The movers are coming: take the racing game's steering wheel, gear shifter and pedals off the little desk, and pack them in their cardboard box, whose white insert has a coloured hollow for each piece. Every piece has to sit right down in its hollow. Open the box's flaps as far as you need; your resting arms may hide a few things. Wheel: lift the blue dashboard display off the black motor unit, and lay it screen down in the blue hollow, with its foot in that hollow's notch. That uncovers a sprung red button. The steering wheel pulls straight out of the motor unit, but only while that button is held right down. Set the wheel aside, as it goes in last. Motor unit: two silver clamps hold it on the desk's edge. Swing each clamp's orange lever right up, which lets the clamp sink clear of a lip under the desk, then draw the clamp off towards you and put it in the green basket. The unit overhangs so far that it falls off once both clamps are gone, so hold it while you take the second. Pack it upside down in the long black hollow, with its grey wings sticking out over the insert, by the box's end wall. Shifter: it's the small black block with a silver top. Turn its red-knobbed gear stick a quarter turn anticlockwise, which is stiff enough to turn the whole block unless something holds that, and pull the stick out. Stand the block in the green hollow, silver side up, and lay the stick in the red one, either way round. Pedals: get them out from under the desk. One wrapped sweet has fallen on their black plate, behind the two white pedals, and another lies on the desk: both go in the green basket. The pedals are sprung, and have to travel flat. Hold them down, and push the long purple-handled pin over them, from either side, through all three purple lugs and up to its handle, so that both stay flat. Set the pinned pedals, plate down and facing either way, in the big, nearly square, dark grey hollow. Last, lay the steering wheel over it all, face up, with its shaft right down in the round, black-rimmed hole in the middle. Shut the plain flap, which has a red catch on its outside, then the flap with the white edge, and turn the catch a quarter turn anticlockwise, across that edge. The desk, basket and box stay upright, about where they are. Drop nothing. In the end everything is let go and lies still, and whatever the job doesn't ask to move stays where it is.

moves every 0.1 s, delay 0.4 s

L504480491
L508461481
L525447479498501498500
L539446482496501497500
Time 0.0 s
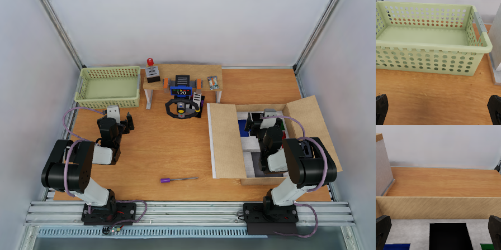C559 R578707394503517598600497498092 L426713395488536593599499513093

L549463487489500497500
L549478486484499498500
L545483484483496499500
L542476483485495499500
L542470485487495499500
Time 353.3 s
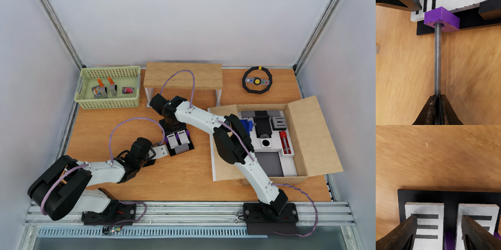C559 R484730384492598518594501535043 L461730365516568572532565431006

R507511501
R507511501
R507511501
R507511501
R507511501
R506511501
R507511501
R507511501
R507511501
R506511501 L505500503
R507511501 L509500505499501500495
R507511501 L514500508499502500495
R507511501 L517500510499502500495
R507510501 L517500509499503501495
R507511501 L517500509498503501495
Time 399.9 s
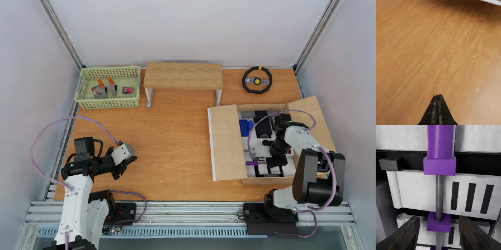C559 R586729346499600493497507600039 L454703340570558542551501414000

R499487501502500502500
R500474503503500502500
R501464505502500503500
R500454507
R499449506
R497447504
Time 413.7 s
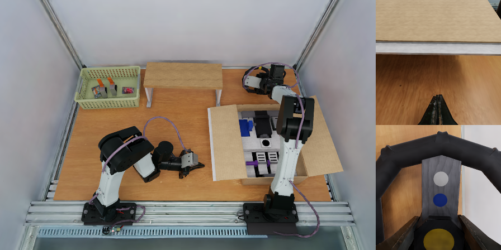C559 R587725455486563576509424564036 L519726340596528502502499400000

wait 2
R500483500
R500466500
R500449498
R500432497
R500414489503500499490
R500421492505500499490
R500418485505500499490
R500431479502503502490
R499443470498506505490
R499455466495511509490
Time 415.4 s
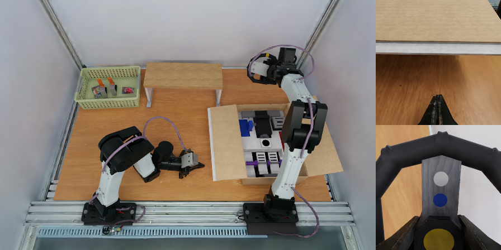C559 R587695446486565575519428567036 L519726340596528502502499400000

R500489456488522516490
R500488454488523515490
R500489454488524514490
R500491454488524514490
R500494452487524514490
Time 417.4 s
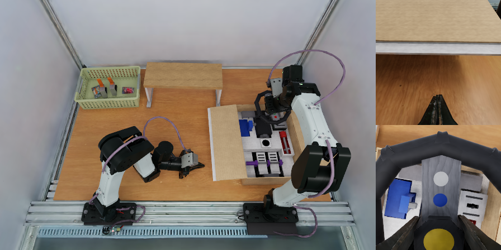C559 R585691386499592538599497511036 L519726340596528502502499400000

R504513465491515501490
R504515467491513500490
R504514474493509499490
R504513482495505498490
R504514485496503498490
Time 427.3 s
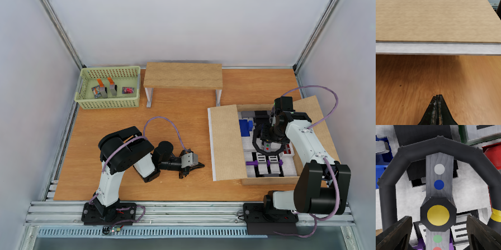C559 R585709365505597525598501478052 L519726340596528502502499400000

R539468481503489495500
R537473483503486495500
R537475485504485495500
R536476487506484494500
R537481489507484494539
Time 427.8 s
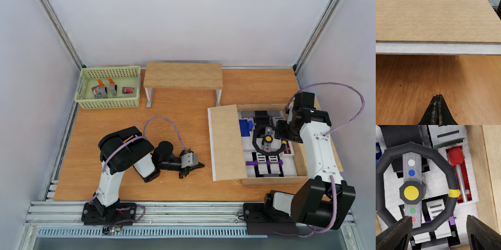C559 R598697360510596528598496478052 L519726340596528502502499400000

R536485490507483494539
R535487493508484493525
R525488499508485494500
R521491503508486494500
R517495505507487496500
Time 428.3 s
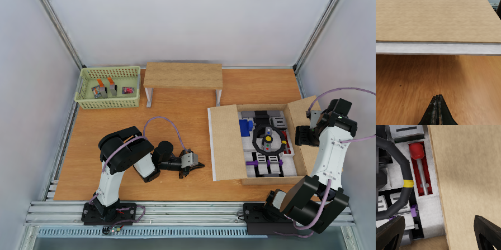C559 R615694353512595530599492486090 L519726340596528502502499400000

R518497503506490496500
R516499502506491497500
R512499503505492498500
R509499503505493498500
R506500503504493499500
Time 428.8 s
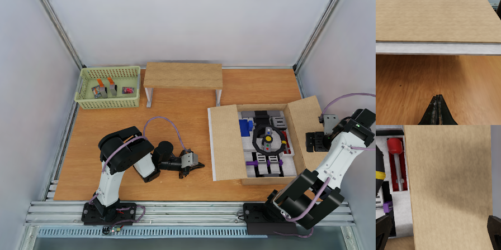C559 R625693350514592536599487495091 L519726340596528502502499400000

R506500502504494499500
R506500502504495500500
R506500502504495500500
R503499503503495500500
R500498503503496500500
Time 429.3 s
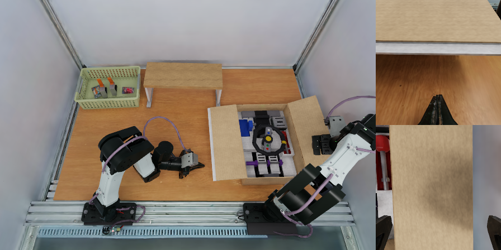C559 R630694350515591539599484499091 L519726340596528502502499400000

R498497504503496500500
R497497503503497501500
R497497503503497501500
R497497503503498501500
R497497503503498501500
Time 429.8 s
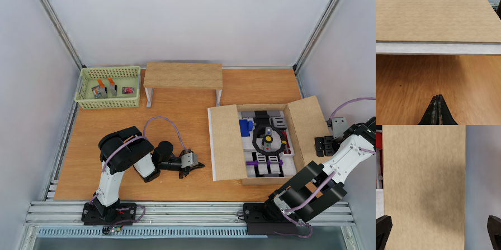C559 R632695349515590540599484501091 L519726340596528502502499400000

R497497503503498501500
R497498503503498501500
R497497502503498501500
R497498502503498501500
R497497503503498501500
R497497502503498501500
R497497502503498501500
R497497503503498501500
R498508502503498501500
R499521502503498501500
R499530502503498501500
R500530504503498500500
R495516507504498498500
R489505507505498498500
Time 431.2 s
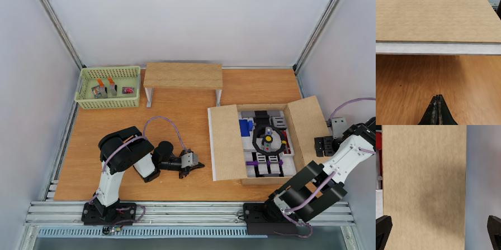C559 R632698349514591540599484501091 L519726340596528502502499400000

R483489506505498498500
R479480505504498499500
R473475504502498501500
R468473502502498503500
R463472501501498504500
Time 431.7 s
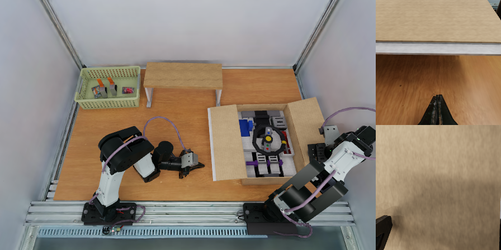C559 R630706348515590541599484501091 L519726340596528502502499400000

R459472501501498506500
R456476500501498507500
R455479499500498508500
R450481496498499511474
R445480495495499515474
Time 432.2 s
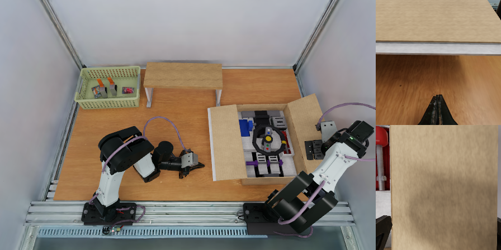C559 R625698349521588542597477500091 L519726340596528502502499400000

R439488492490500520467
R438496489486502523483
R455500489488503519489
R462511489485504514475
R465520489482505509476
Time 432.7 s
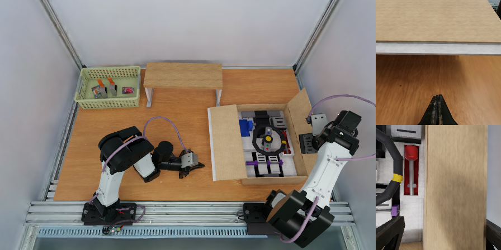C559 R611690352514589543598483504061 L519726340596528502502499400000

R470516490485503507484
R476523490483503505500
R485527489484505503500
R487528489484504502500
R490528489485503501500
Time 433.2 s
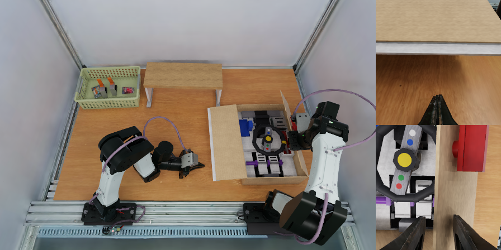C559 R596695351500596527600498507027 L519726340596528502502499400000

R495525490488503500500
R496527490488503501500
R498524490490502501500
R500522490490502500500
R501521490491502500507
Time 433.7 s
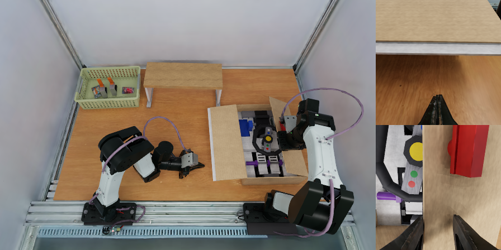C559 R592701351499599515600500504028 L519726340596528502502499400000

R501522490490502500500
R501523490491502499500
R502523490490501499500
R503521491491501498500
R505511493494501497500
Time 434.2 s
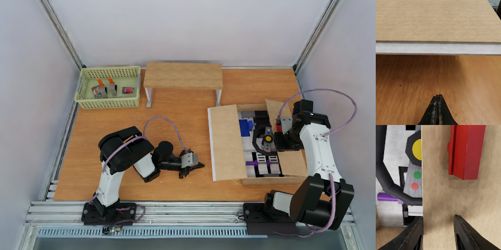C559 R590705351498599512600501504029 L519726340596528502502499400000

R504505494497501497514
R505505494497502497500
R505505494497501497496
R505505494496501497487
R504505494496501498490
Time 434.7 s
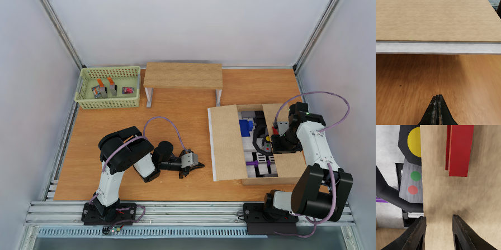C559 R590711350496600505600504504030 L519726340596528502502499400000

R500504493496501500500
R499504493496501501500
R499504494496501501500
R499504493496501501500
R499504494496501501500
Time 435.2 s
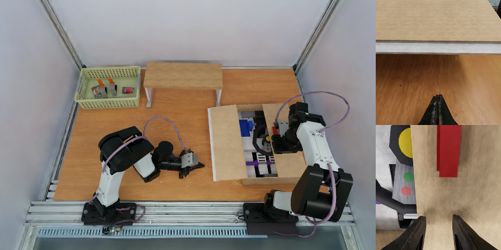C559 R591711350499600505600500503026 L519726340596528502502499400000

R498504494496501501500
R498504494496501501500
R499504494496501501500
R499504493496501501500
R499492493496501501500 L515500501
R498479493496501501500 L530501502
R499478494496501501500 L530501503
R500468498497501500508 L536505504
R502465500497501500508 L535512505497497504500
R501470499497501501506 L529513505496497504500
R506475509496501501500 L518501503497497505500
R510481517494500501500 L505486504497497504500
R512483522494500501500 L502478505498498503500
R515483528496500500500 L502465504499498503500
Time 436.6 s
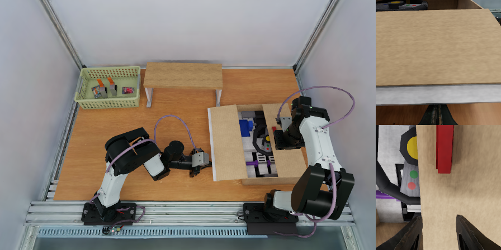C559 R592702353499600505600500503033 L532724341596526501500502400000

R515482527496500500500 L502459504500499503500
R515481526496499500500 L502459505500499503500
R511485515497499500500 L507455505501499504500
R505490500496499500500 L510457504501499506500
R501491491497499500500 L510466503500499506500
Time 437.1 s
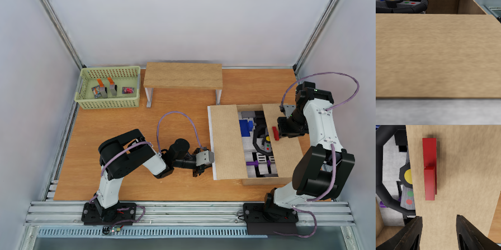C559 R596698364499600501600501502033 L532719340595532501502498400000

R501490492 L515466502500500507500
R501490494 L519468501500500508500
R501490494 L518473501500500507500
R501490494 L524471501501500506500
R501490494 L527472500501499507500
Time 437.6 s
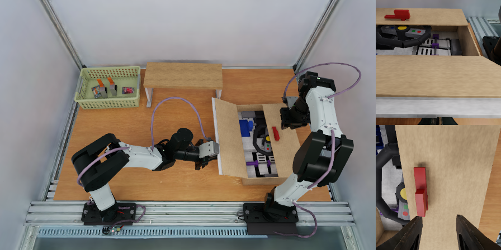C559 R598697369498600499600502501033 L535702341594535502502499400000

R502490494 L526474501501500505500
R501491495 L534478501502500505500
R501493496 L537491502500499507500
R501495497 L534501502500499508500
R501495497 L537506502500499509500
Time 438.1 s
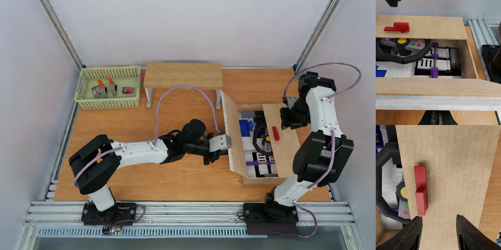C559 R598696369498600499600502502033 L545690342591541501502499400000

R501495498 L538511502499499510500
R501495498 L534512502499499509500
R501495499 L534520502499499510500
R501495499 L532527501500498511500
R501495499 L529526501500499510500
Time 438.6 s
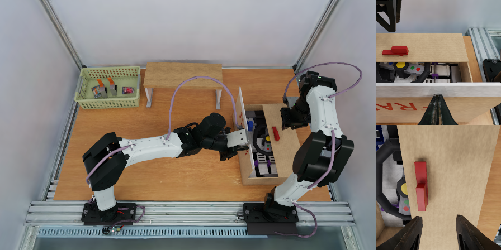C559 R598696368498600498600502502033 L558686342589545501501500400000

R501495499 L528536501500499511500
R501495499 L523541500499499512500
R501496499 L520538501499499511500
R501497498 L515541500500499511500
R501498498 L509539500500499511500
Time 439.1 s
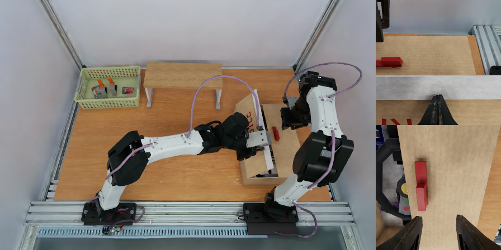C559 R598696368498600498600502502033 L571691343585552501501500400000

R501498499 L506535500500499510500
R500498499 L505533500500499509500
R500498499 L502531499500500509500
R500498499 L500529499500500509500
R500498499 L500527499500500508500
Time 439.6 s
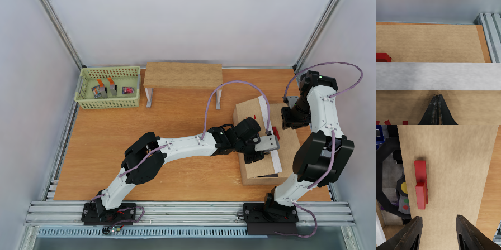C559 R598695368498600498600502502033 L577700343581559501502499400000

R500498499 L499527499500500508500
R500498499 L499527499500500508500
R500498499 L499528499500500508500
L499526498500500508500
L498522498501500507500
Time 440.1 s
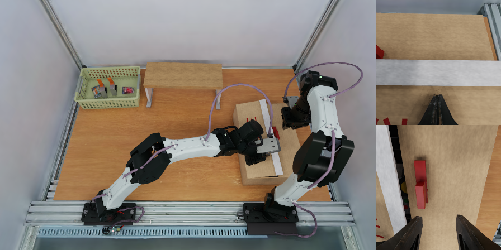C559 R598695368498600498600502502033 L578705343578562501503499400000

L498520498501500507500
L498518498501501506500
L498517498500501506500
L498517499500501505500
L498517498500501505500
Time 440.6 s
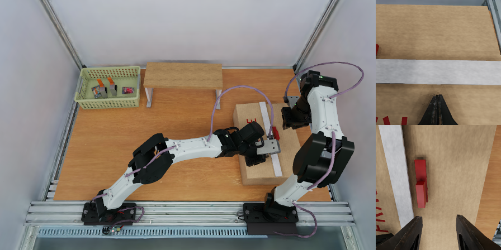C559 R598694368499600498600501502033 L579708343577564502503499400000

L498517498500501505500
L498517498500501505500
L498517498500500505500
L498517498500500505500
L498517499500500505500
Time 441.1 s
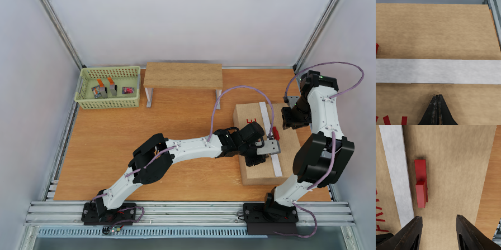C559 R598694368499600498600501502034 L578708343576565502503499400000

L498517499500500505500
L498517498500500505500
L498520498500500505500
L498523499500500505500
L498524499500500505500
L498524498500500505500
L498524499500500505500
L498524498500500505500
L498524499500500505500
L498524499500500505500
L498524498500500505500
L498524498500500505500
L498523498500500505500
L498523498500500505500
L498523499500500505500
L498523499500500505500
L498523498500500505500
L498523498500500505500
L500500500500500500500
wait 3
L500507499500500502500
L499518499500500504500
L498524498500501505500
L498524498500500505500
L498523498500500505500
L498523498500500505500
L498523498500500505500
L498523499500500505500
L498523498500500505500
L498521498500501505500
L498516499500501504500
L498517498499501504500
L498516498499500504500
L498516498499500504500
L498516498499500504500
L498517498499500504500
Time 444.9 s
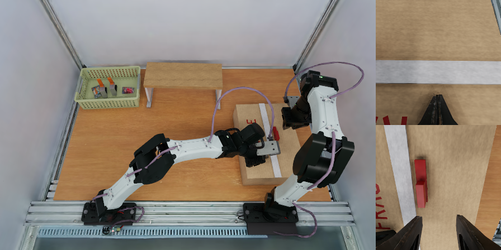C559 R598694368499600498600501502034 L579710343576565502503500400000

L498516498499500504500
L498516499499500504500
L497516498499500504500
L497516498499500504500
R493508500 L493503498499500504500
R486515499 L488490498499500504500
R482521499 L478480498499500504540
R480519503503500499500 L467471498499499504540
R485513508506501498500 L455469498500498503531
R491510510507502498500 L450467499501497500500
R496508511507502498500 L453465503502496497500
R498508510506502499500 L455464507503496495500
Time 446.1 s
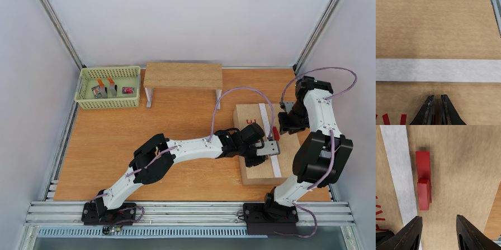C559 R595702364497600492600503503034 L576710342574567501503499400037

R497508509505501499500 L459464508503496493500
R497509509505501499500 L461466507504496492500
R497505508505501499500 L461467507504496492500
R497501508505501499500 L461466506504496492500
R497498508504501499500 L463467506504497492500
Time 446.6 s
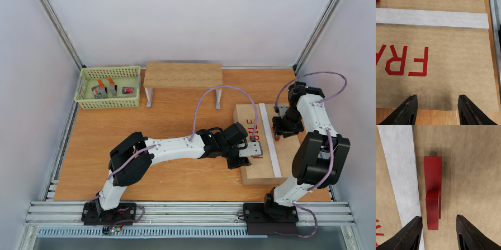C559 R593707365498600494600502503034 L556706340570572502507497400039

R497497508504501499500 L461468506504497492500
R497497506503501499500 L461470505503497492500
R497496506503501499500 L463473503503497493500
R497496506503501499500 L475476502502499494500
R496496506503501499500 L480478501502500494500
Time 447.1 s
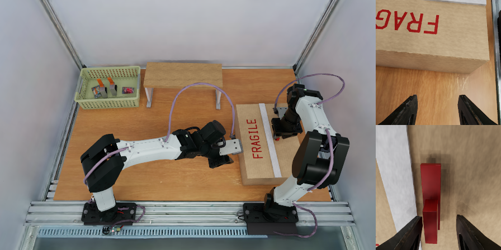C559 R593709365498600495600502502034 L539701340571570507512498401039

R496497506503501499500 L481483500501501495500
R496496506503501499500 L478488499501500497500
R496496506503500500500 L481486499501500496500
R497496506503500500500 L485485498501501496500
R496497506503500500500 L486487498500501497500
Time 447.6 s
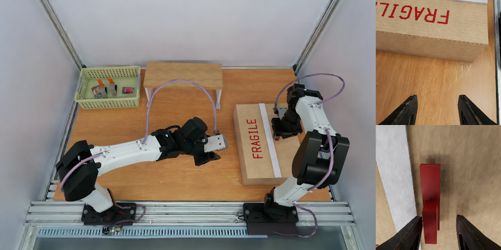C559 R593709365498600495600502502034 L528696342573568512517499401039

R496496506503500500500 L487490498
R496496506503500500500 L487490497
R496496506503500500500 L487491497
R496496506503500500500 L488491497
R496496506503500500500 L491491497
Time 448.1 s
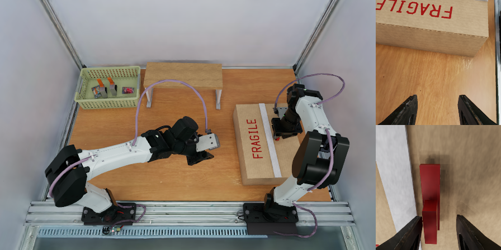C559 R593709365499600495600502502034 L523694342574566513518500402039

R497497506503500500500 L493492497
R497497505503501500500 L495493497
R499497505503501500500 L496493497
R499497504 L496493497
R499497503 L496492497
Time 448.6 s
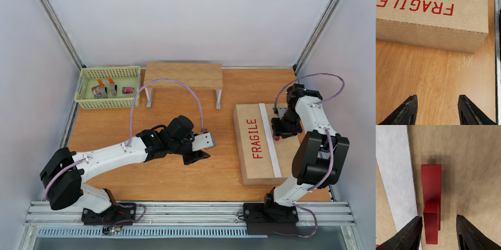C559 R593709365499600495600502502034 L520693342574566513518499402039

R499497503 L496492497
R499497502 L496492497
R499496502 L497492498
R499497502 L497492498
R499497502 L497493498
R499497502 L497495498
R499497502 L497496498
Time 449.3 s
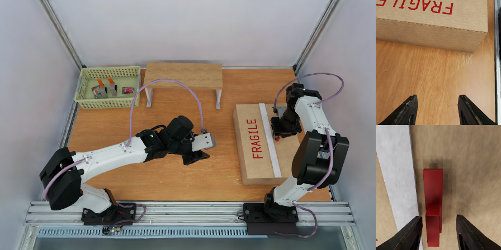C559 R593709366499600496600501502034 L520693342574567513518499402039

R499497502 L498495499
R499497502 L498495499
R499498502 L498495499
L498495499
L498495499
L498495499
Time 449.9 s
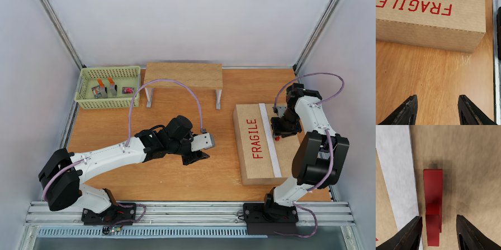C559 R593709366499600497600501502034 L520693341574566513518499402039

L498495499
L499497499
hold
hold
hold
R500499500500500500495
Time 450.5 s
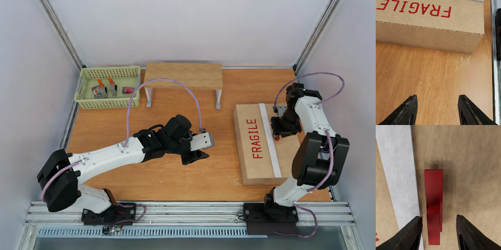C559 R593709366499600498600501502034 L519691341575565512517499401039

R500499500500500500495
R500499500500500500494
R500499500500500500494
R500499500500500500494
R500499500500500500494
R500499500500500500494
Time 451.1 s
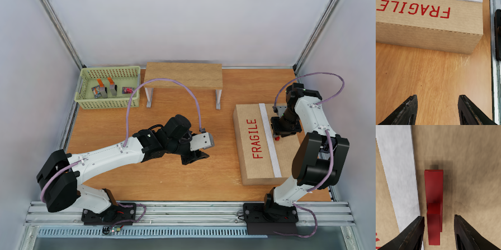C559 R593709366499600498600501502029 L519691341575565512517499401039

R500499500500500500494
R501499500500500500494
R501499500500500500494
R502499500500500499494
R503499500500500498495
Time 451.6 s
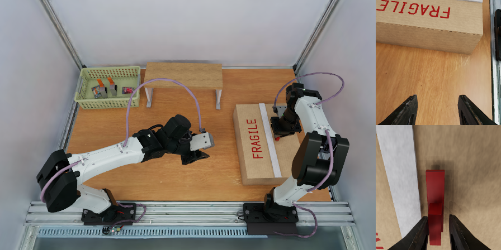C559 R592709366499600498600502502018 L519691341575565512517499401039

R503499500500500498495
R503499500500500498495
R503499500500500498507
R503499500
R503499500
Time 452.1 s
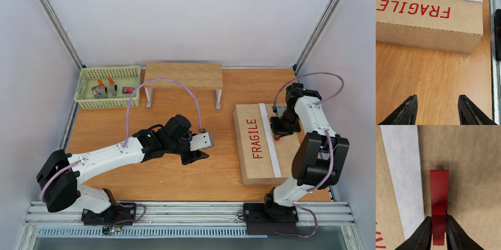C559 R592709366497600498600503502014 L519691341575565512517499401039

R503499500
R503499501
R503499500
R503499500
R503499500
R503499500
R503499500
R503499500
R503499500
R503500500
R502500500500492499500
R502500501500484499500
R502499501500476499500
R502500501500471499500
R502499501500468499500
R502500501500467499500
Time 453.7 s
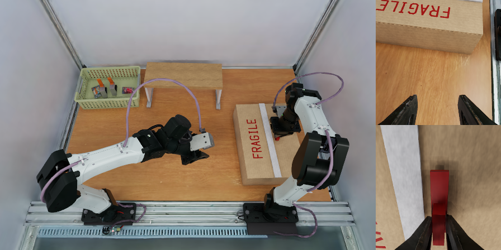C559 R592709366498600498600502505014 L519691341575565512517499401039

R501500501500466500500
R501500501500466500500
R501500501500466500500
R501500501500466500500
R500500501500466500500
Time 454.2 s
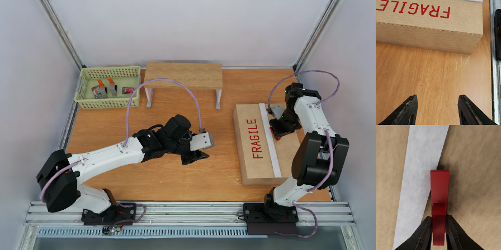C559 R592709366499600498593502536014 L519691341575565512517499401039

R500500501500466500500
R500500501500466500500
R500500501500466501500
R500500500500466501500
R499500500500465501500
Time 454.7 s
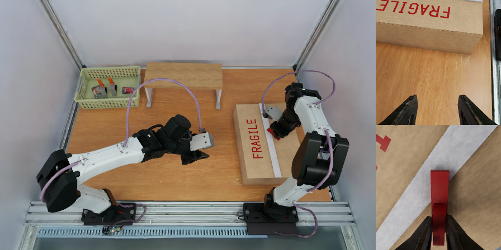C559 R592709367499600498574502567014 L519691341575565512517499401039

R499500500500466501500
R499500500500466501500
R499500500500466501500
R499500500500466501500
R499500500500466501500
